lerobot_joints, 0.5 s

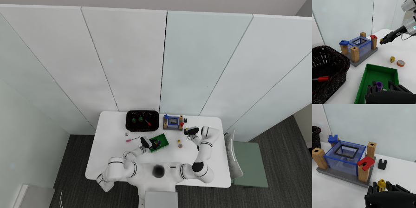R joints 69 87 -50 85 -34 -56 -1, 422 -263 54, 69 19 -69, 30 -95 3, 22. L joints 11 -108 -44 -107 -26 30 197, 279 9 97, 52 -60 -61, -76 -65 0, 29. Camera -141 22 1462, 50 1 -86, 3 -100 1
{"right_j1.pos": 68.8, "right_j2.pos": 87.1, "right_j3.pos": -50.0, "right_j4.pos": 85.3, "right_j5.pos": -34.3, "right_j6.pos": -56.4, "right_j7.pos": -0.8, "right_grip.pos": 35, "left_j1.pos": 11.1, "left_j2.pos": -108.5, "left_j3.pos": -44.4, "left_j4.pos": -107.3, "left_j5.pos": -26.4, "left_j6.pos": 30.2, "left_j7.pos": 197.4, "left_grip.pos": 47}

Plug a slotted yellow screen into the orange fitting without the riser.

{"right_j1.pos": 93.7, "right_j2.pos": 80.1, "right_j3.pos": -52.9, "right_j4.pos": 102.4, "right_j5.pos": -26.0, "right_j6.pos": -30.7, "right_j7.pos": -1.6, "right_grip.pos": 0, "left_j1.pos": 11.1, "left_j2.pos": -108.5, "left_j3.pos": -44.4, "left_j4.pos": -107.3, "left_j5.pos": -26.4, "left_j6.pos": 30.2, "left_j7.pos": 197.4, "left_grip.pos": 46}
